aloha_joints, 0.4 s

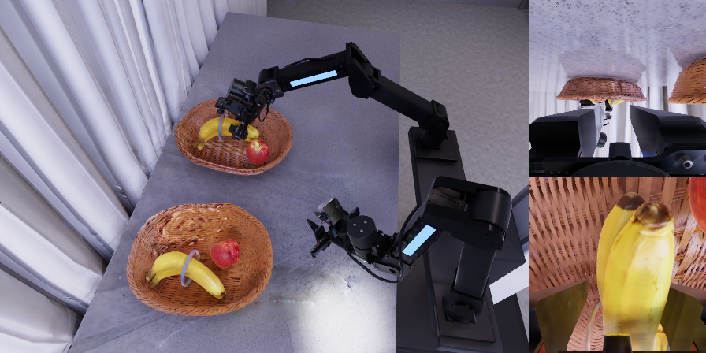R joints 1 153 129 -41 5 9, 603 -254 33, 42 -6 -91, 17 99 1, 55. L joints -22 108 20 62 17 7, 337 67 90, 70 -58 -43, 64 77 -1, 29. Camera 407 532 958, 7 -55 -83, -99 -13 0
[-0.386, 1.883, 0.357, 1.079, 0.293, 0.125, 0.34, 0.012, 2.669, 2.253, -0.723, 0.089, 0.160, 0.66]

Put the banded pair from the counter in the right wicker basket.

[-0.386, 1.883, 0.356, 1.079, 0.293, 0.125, 0.83, 0.014, 2.652, 2.248, -0.742, 0.092, 0.160, 0.67]
